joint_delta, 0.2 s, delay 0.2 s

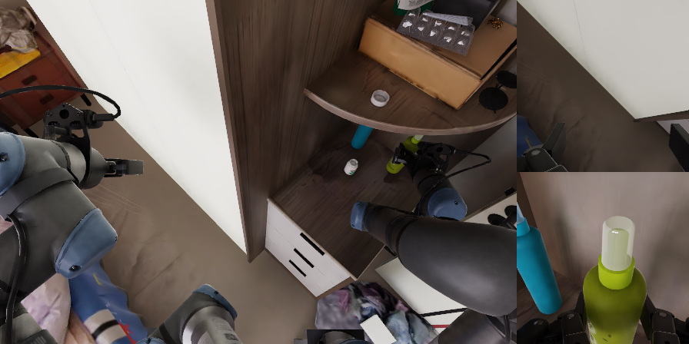R joints -103 -113 -129 32 95 -4, 585 -476 169, 86 -12 -50, -14 -99 0, 46. L joints -45 -55 -111 -85 70 40, 376 291 415, 46 -1 -89, 1 -100 2, 88. Camera 73 -10 985, 46 1 -89, 1 -100 0

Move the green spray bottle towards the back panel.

R511440527534491505460
